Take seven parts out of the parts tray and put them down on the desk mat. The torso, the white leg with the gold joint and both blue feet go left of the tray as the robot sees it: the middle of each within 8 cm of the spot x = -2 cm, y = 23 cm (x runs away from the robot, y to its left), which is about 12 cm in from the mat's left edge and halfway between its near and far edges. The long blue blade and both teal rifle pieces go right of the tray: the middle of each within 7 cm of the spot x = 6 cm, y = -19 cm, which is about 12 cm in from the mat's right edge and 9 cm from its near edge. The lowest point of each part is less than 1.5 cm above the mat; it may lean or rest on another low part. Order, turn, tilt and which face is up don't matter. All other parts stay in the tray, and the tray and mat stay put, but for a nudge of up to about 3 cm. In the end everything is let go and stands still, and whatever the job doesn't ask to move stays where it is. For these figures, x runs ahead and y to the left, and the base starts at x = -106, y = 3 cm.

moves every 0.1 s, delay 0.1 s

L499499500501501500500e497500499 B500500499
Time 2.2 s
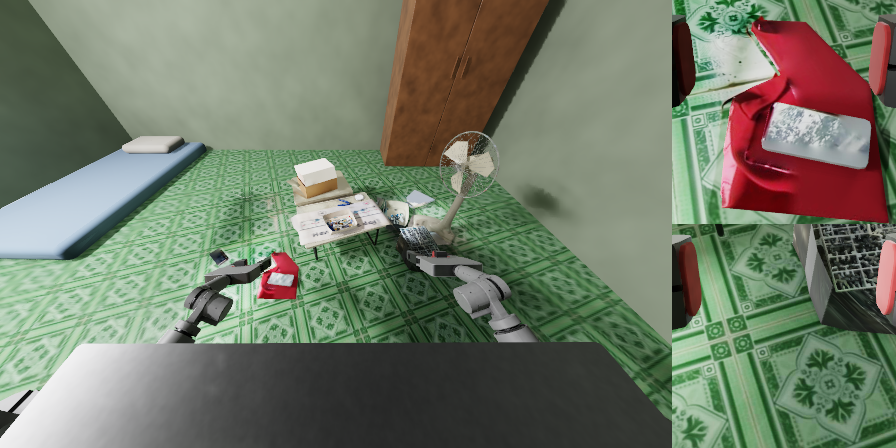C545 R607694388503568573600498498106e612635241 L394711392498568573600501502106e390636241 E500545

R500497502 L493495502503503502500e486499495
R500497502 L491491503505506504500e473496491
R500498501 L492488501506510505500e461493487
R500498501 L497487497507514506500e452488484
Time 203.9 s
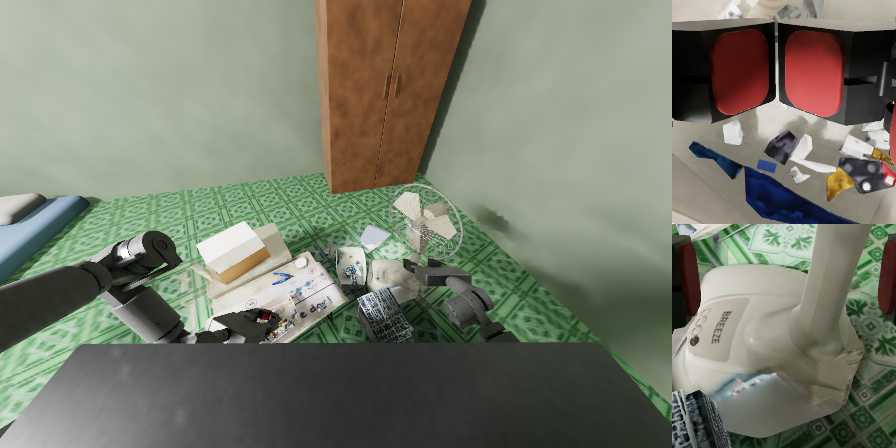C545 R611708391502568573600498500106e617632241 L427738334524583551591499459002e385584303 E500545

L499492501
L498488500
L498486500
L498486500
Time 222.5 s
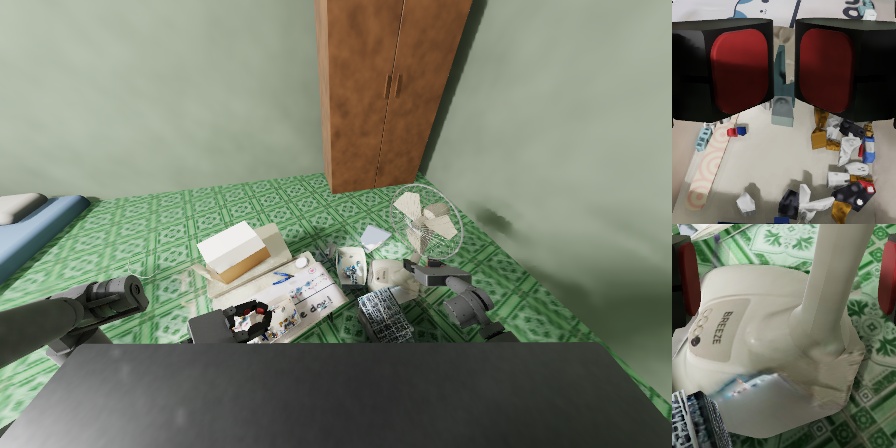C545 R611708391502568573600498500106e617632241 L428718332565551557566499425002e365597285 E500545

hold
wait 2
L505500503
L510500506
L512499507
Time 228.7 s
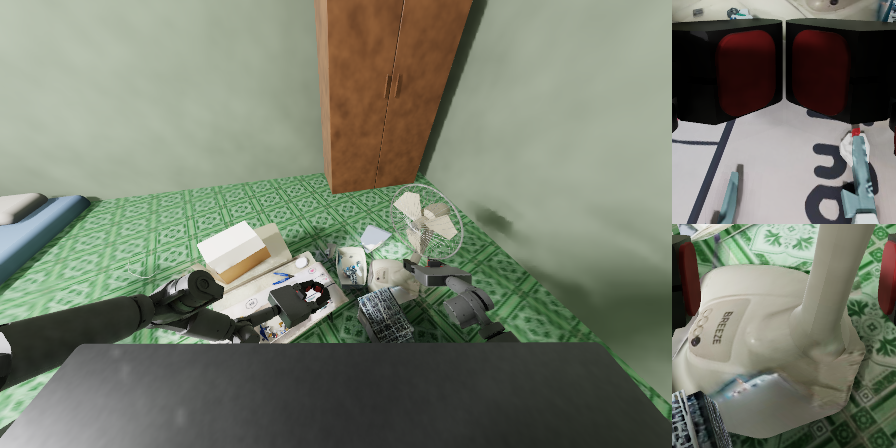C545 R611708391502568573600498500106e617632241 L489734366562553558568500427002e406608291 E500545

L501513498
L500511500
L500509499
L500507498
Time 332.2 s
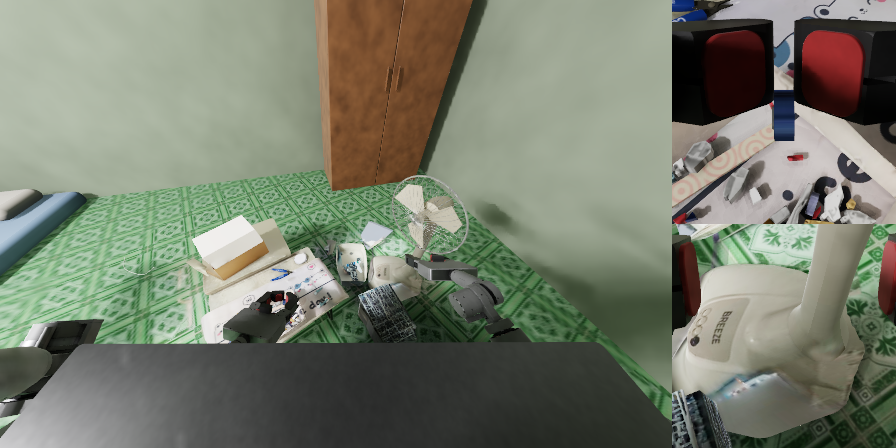C545 R607699390503568573600498498106e612633241 L443709349522558579597499474002e357615258 E500545

hold
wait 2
L494500499
L489500496500501500500
L487500495
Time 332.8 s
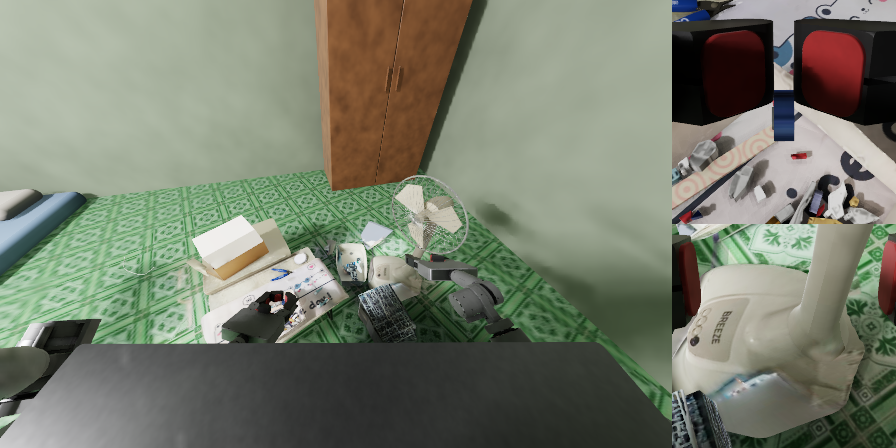C545 R607699390503568573600498498106e612633241 L441708348521558578597500474002e356614258 E500545

L487500496
L487500496499501500500
L486501495
L486500496
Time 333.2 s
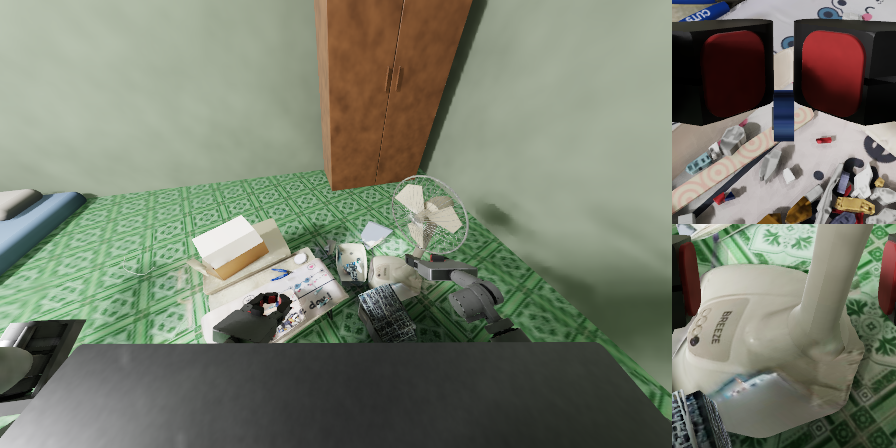C545 R607699390503568573600498498106e612633241 L435709346522559578596500473002e351610257 E500545

L487501495
L487500495500501500500
L487500495e491489503
L488500495e492489504
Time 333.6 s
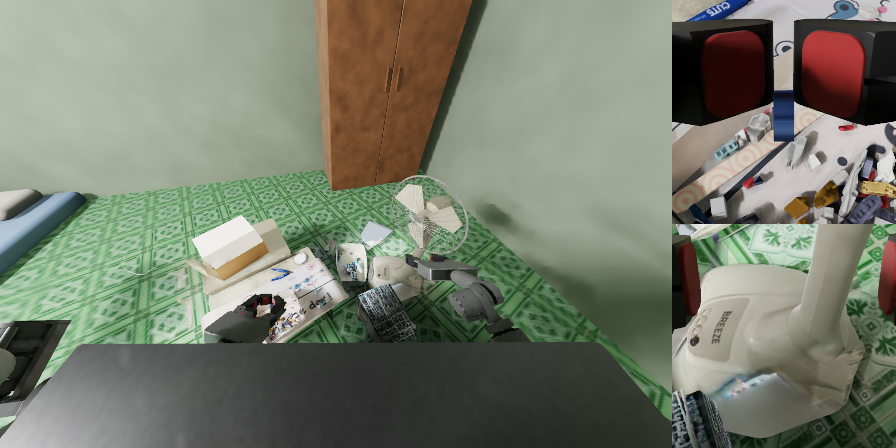C545 R607699390503568573600498498106e612633241 L429709344523559577596499472002e346606256 E500545

L487500495
L487500496500501500500
L487500496
L486500495
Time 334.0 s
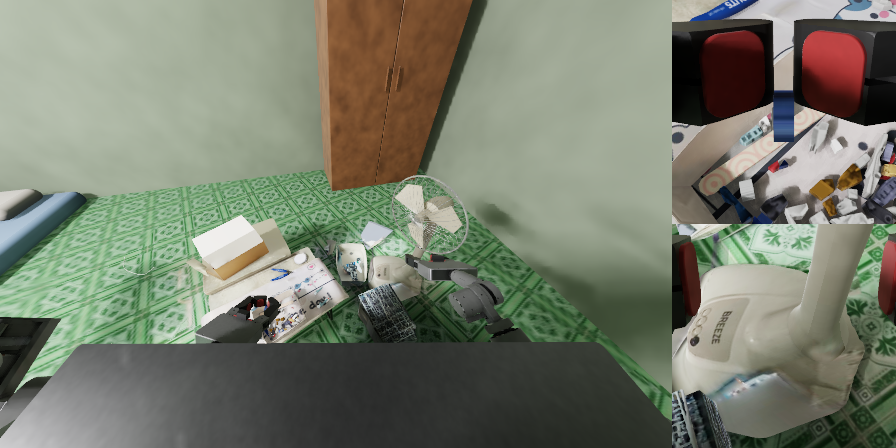C545 R607699390503568573600498498106e612633241 L424708342523559577596500471002e343602256 E500545

L487500495499501500500
L487500495
L489500496
L489500497
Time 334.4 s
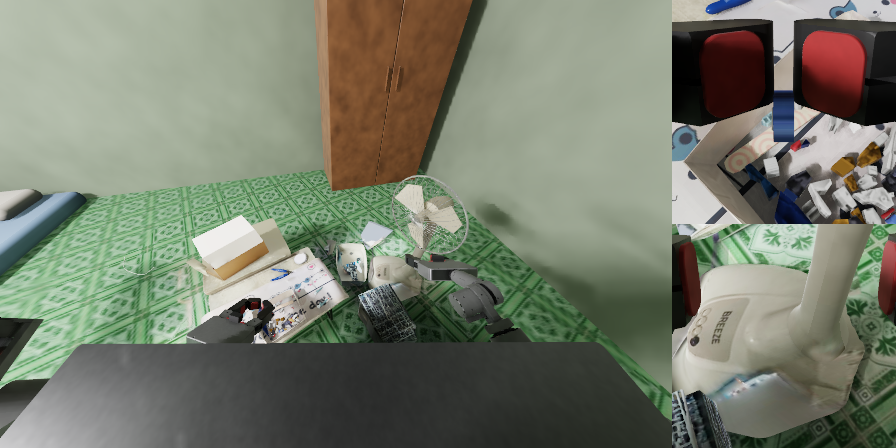C545 R607699390503568573600498498106e612633241 L418709340524560576596499470002e339598255 E500545

L488501495e494490502
L487501495500501500500e494489503
L487499497
L486499496
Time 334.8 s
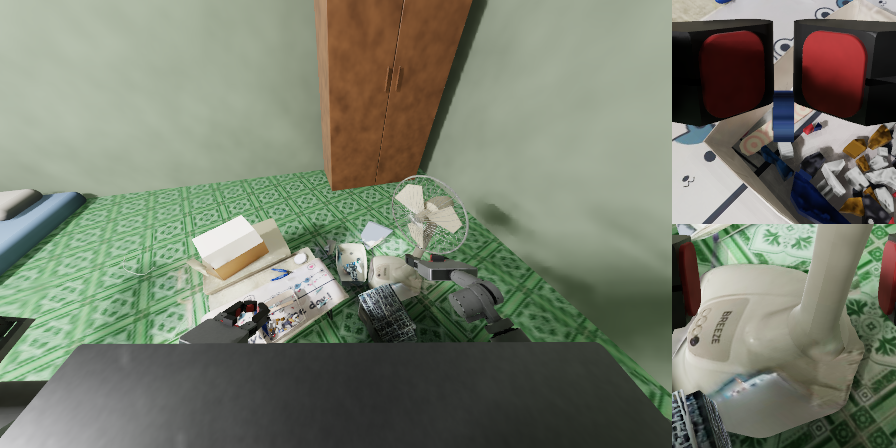C545 R607699390503568573600498498106e612633241 L414709337525560576595499469001e337594254 E500545

L486499496500501500500
L487500495
L489501496
L489501496499501501500
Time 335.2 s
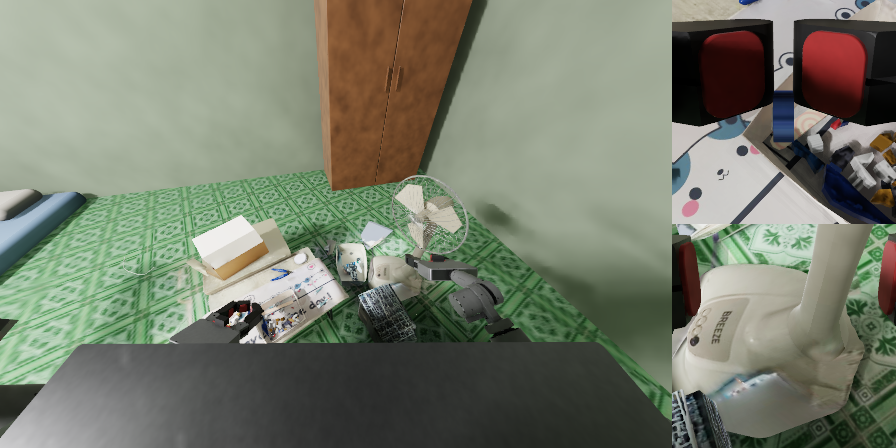C545 R607699390503568573600498498106e612633241 L408708336526560576595499469001e334590253 E500545

L488500495
L487500495
L487500495
L487500495500501500500
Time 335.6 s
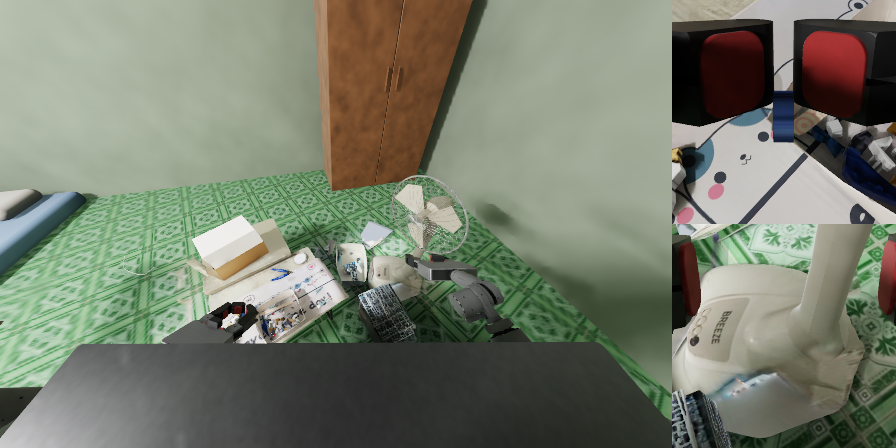C545 R607699390503568573600498498106e612633241 L402708334526560575595499468001e332587251 E500545

L487500495
L487500495
L489500496e497492503
L489501496500501500500e497492503
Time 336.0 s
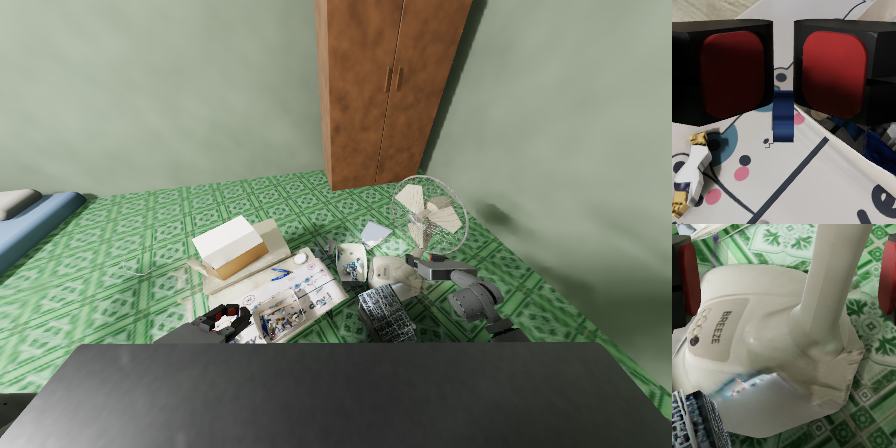C545 R607699390503568573600498498106e612633241 L397708332526561575594499467001e330584250 E500545

L489500496
L488499496500501500500
L486500496
L486500495499501500500
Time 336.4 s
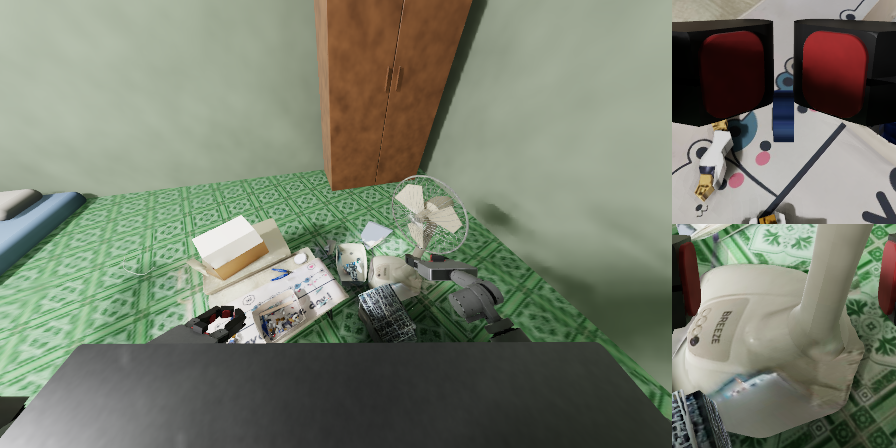C545 R607699390503568573600498498106e612633241 L392708331527561575594499467001e329581250 E500545

L487500495
L487500495
L489500496
L489501496500501500500
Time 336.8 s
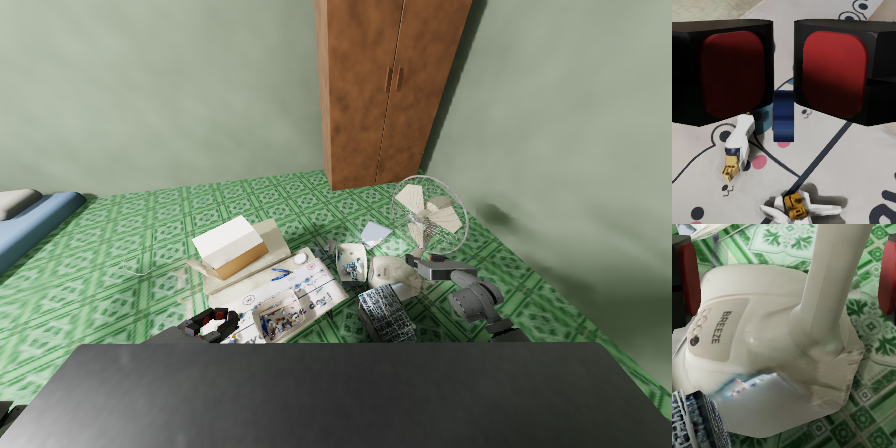C545 R607699390503568573600498498106e612633241 L386708328528561574594499466001e328578249 E500545

L488502495
L487502495500501501500
L487502495
L487501495500501500500
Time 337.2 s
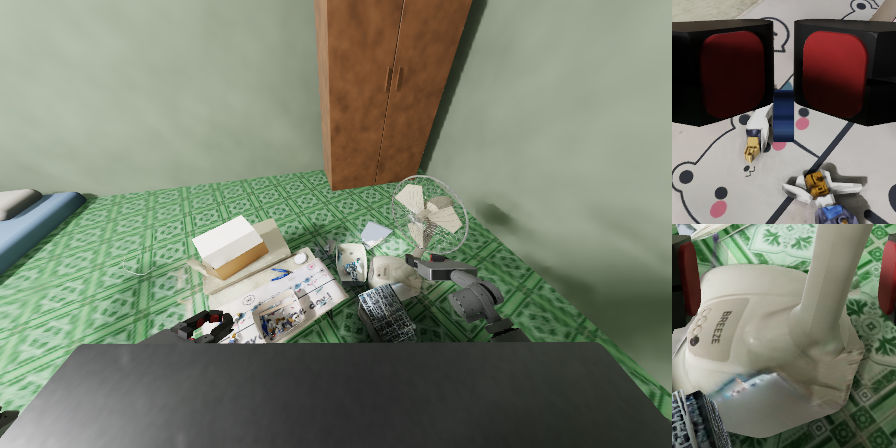C545 R607699390503568573600498498106e612633241 L381709326528562573593499464001e327576248 E500545

L488501495
L487502495
L491502497499501500500
L494505498
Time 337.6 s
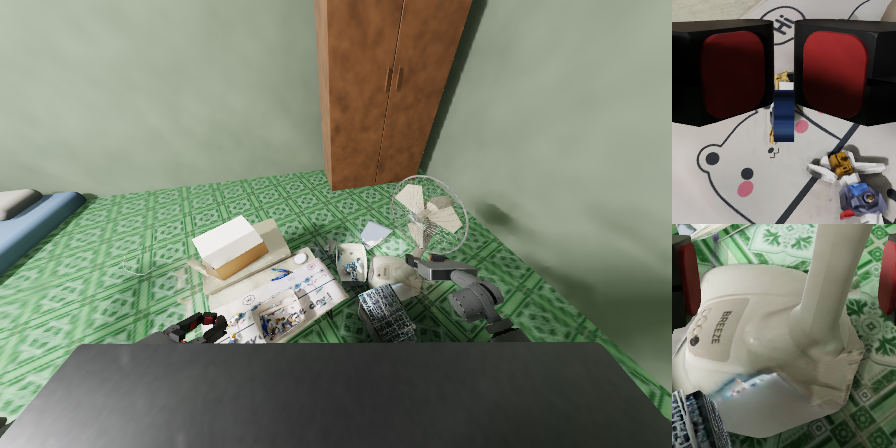C545 R607699390503568573600498498106e612633241 L376710324529562573593499464001e327575247 E500545

L493510497
L492511497
L493511496
L493511497
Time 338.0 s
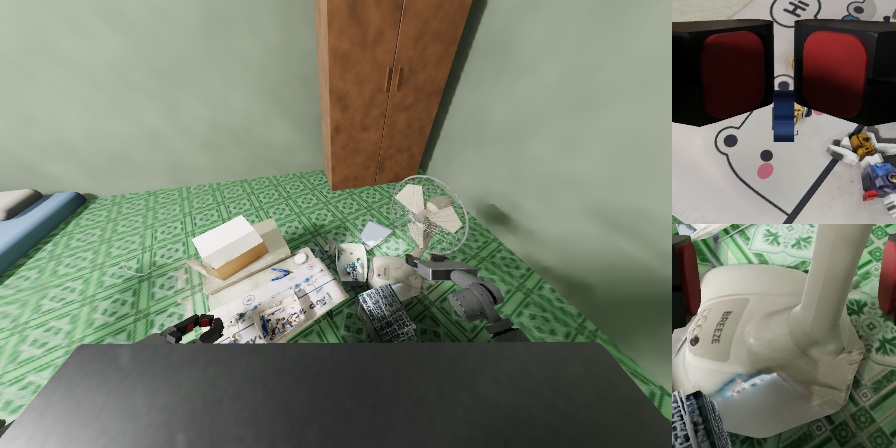C545 R607699390503568573600498498106e612633241 L371714323529563572593499463001e328577247 E500545

L496512498
L499513499
L500514500
L500514500
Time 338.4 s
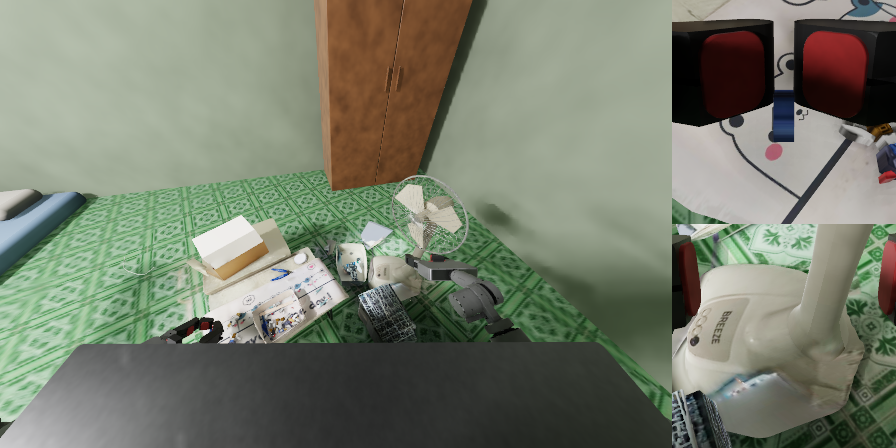C545 R607699390503568573600498498106e612633241 L370719322529563572593500463001e329582248 E500545

L500512499
L500512500
L500514500
L501515500
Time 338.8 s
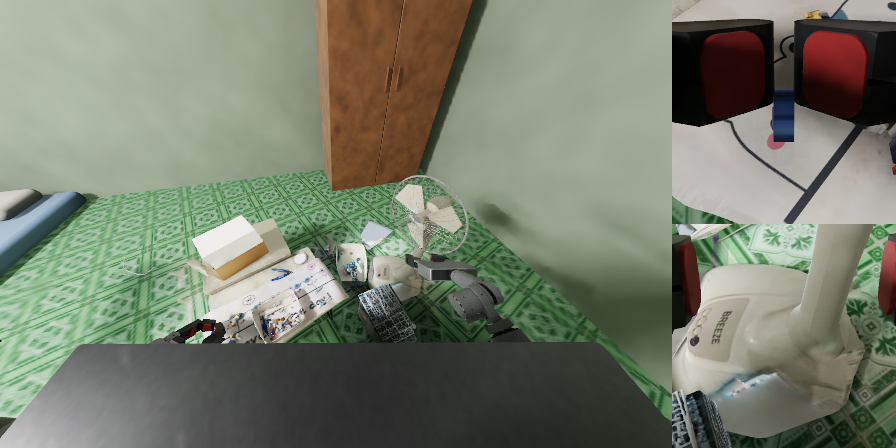C545 R607699390503568573600498498106e612633241 L369724322529563572593500463001e331587248 E500545

L501513500
L501511500
L501511500
L501509500
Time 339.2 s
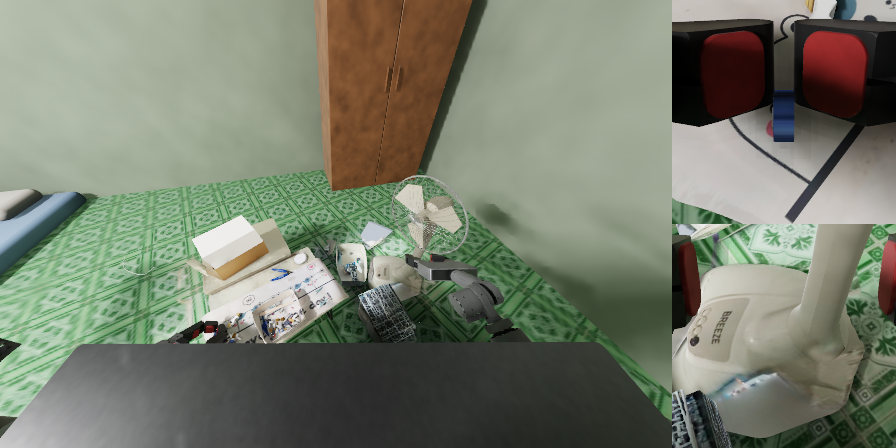C545 R607699390503568573600498498106e612633241 L369730322529563572593500463001e334592248 E500545

L500506500
L500504500
L500503500
L500501500500501500514
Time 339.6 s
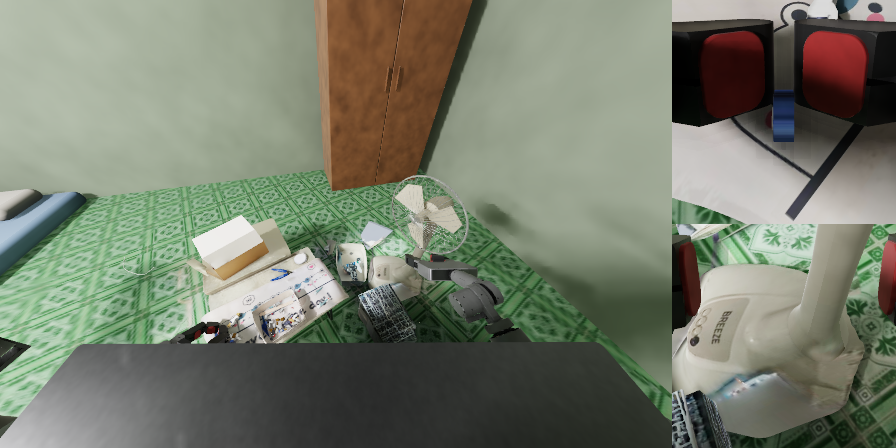C545 R607699390503568573600498498106e612633241 L369732322529563572593500463001e335594248 E500545

L500500500500501500506
L500498501
L500500499500499500508
L500496500500500500519
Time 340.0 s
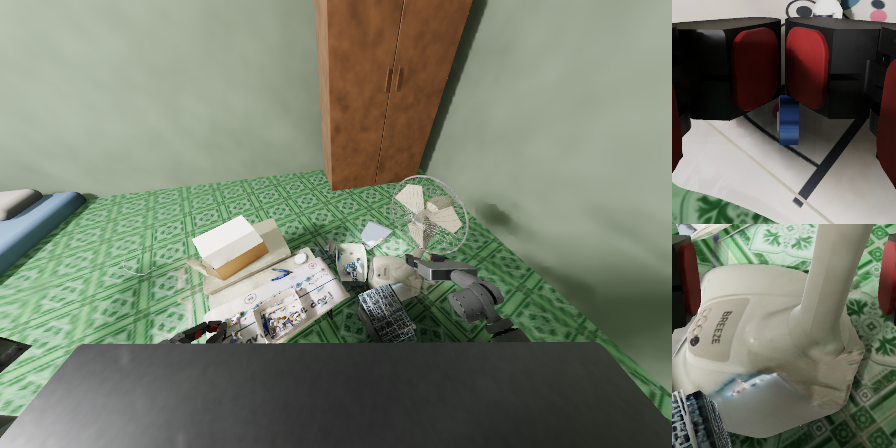C545 R607699390503568573600498498106e612633241 L370731323530562573593500462009e335594248 E500545

L500494500500500500508
L500491499500500500510
L499487500500500500515
L499486501500500500540
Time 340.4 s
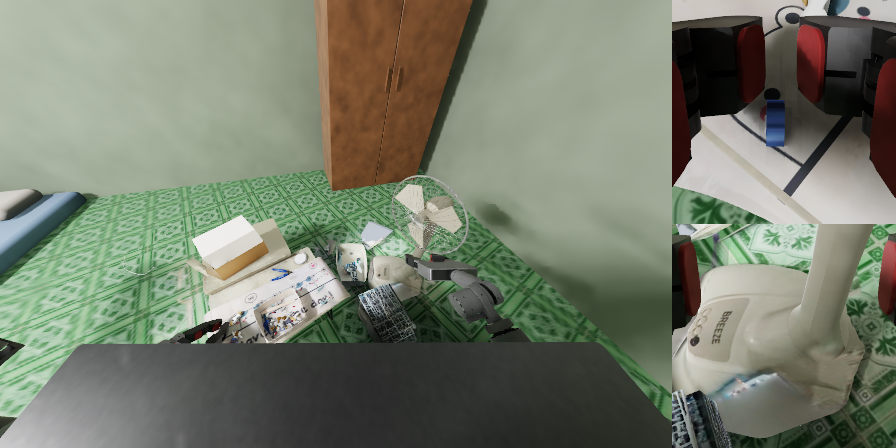C545 R607699390503568573600498498106e612633241 L371729322530562572593499462031e334592248 E500545

L499486500500500500540
L499487500500500500514
L499486500500500500536
L500486501500500500538
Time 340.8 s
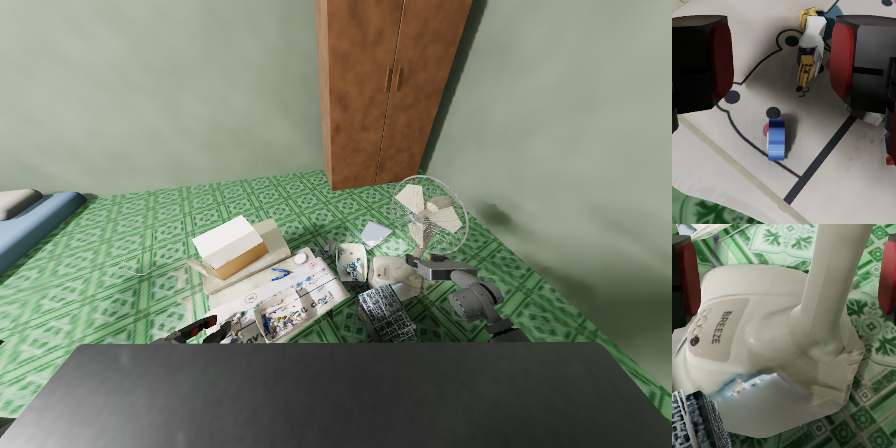C545 R607699390503568573600498498106e612633241 L371723322530562572593499462082e331586248 E500545

L500486501500500501510
L499490500
L499491500
L499488500
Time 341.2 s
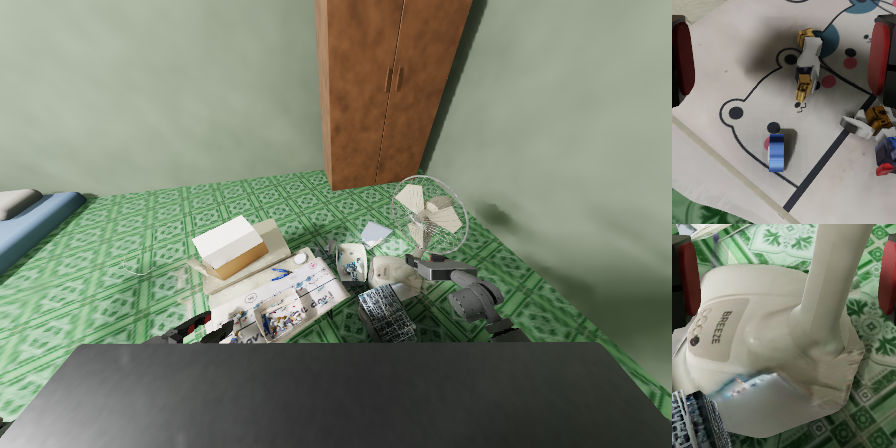C545 R607699390503568573600498498106e612633241 L371717322530562573593499463106e329581248 E500545

L499486500
L499490500
L500496500
hold
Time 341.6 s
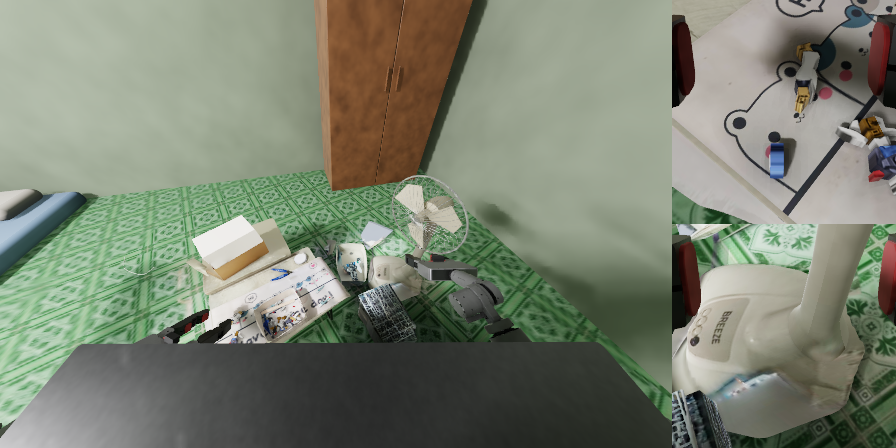C545 R607699390503568573600498498106e612633241 L371713322530562573593500462106e327577247 E500545

hold
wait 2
L505501502500497500500
L511501503500495500500
L512500504499495499500
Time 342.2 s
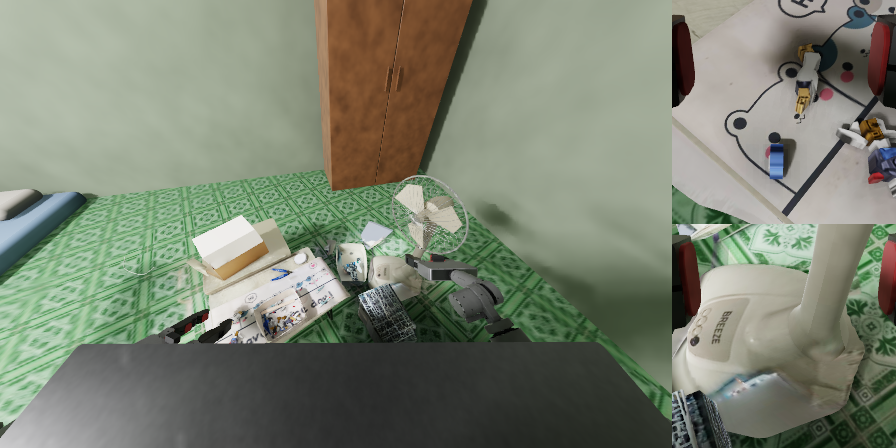C545 R607699390503568573600498498106e612633241 L371713323527562573594500465106e328577247 E500545

L512501503499495500500
L513501504500494500500
L514501504500493499500
L513501504500494500500
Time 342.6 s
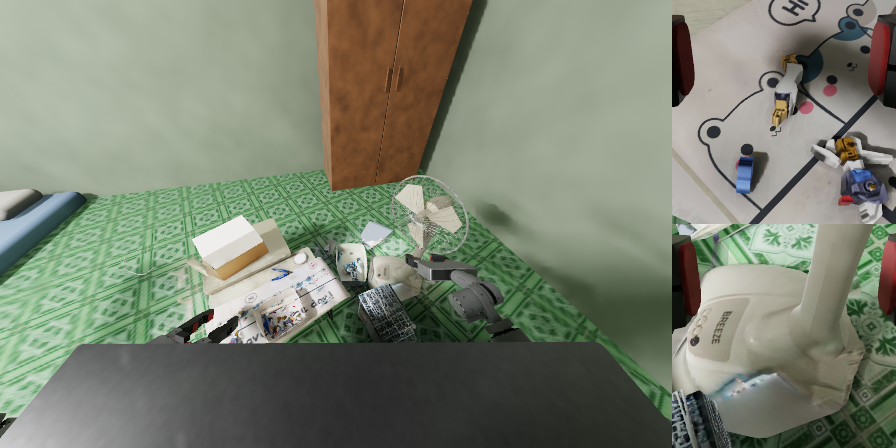C545 R607699390503568573600498498106e612633241 L377713324522563575596500472106e329580248 E500545

L512502504499494500500
L512501504499494500500
L513501504500494500500
L513501504500494500500
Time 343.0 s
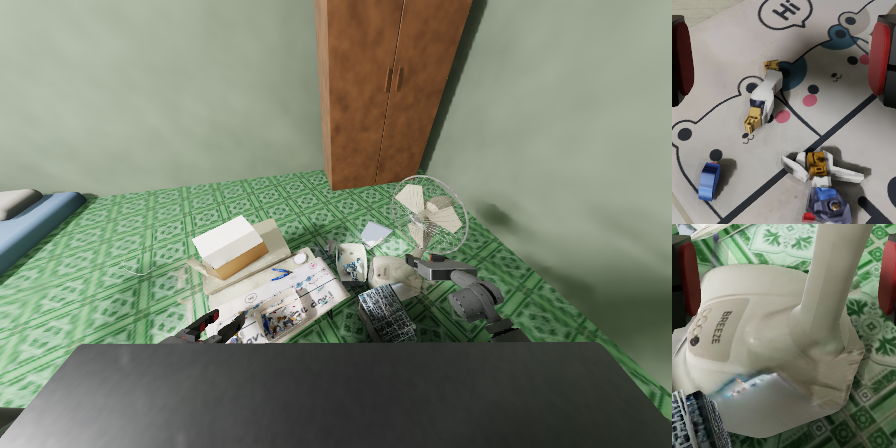C545 R607699390503568573600498498106e612633241 L383713326515563576598500481106e331585249 E500545

L514501503499494500500
L513501504500494500500
L513501504500494500500
L514501503499494500500
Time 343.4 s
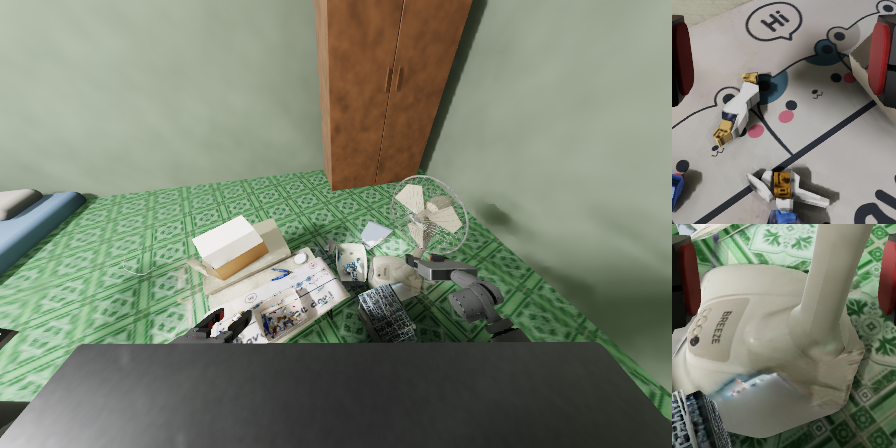C545 R607699390503568573600498498106e612633241 L389713328509563577599500489106e334592250 E500545

L509501502500496500500
L508501502500496500500
L512500504500495500500
L513501504500494500500e516518510
